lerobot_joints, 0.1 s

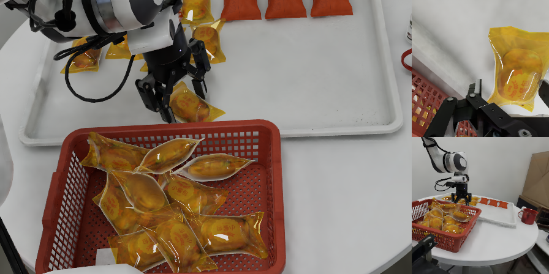R joints 27 57 -21 -93 12 135 126, 616 65 36, -16 -18 -97, 85 -52 -4, 73. Camera -97 -209 855, 61 21 -76, 19 -97 -12
{"j1.pos": 27.2, "j2.pos": 57.0, "j3.pos": -20.8, "j4.pos": -92.9, "j5.pos": 11.9, "j6.pos": 135.2, "j7.pos": 126.0, "grip.pos": 82}

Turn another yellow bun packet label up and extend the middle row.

{"j1.pos": 27.2, "j2.pos": 60.1, "j3.pos": -21.2, "j4.pos": -89.9, "j5.pos": 12.2, "j6.pos": 136.6, "j7.pos": 127.9, "grip.pos": 37}
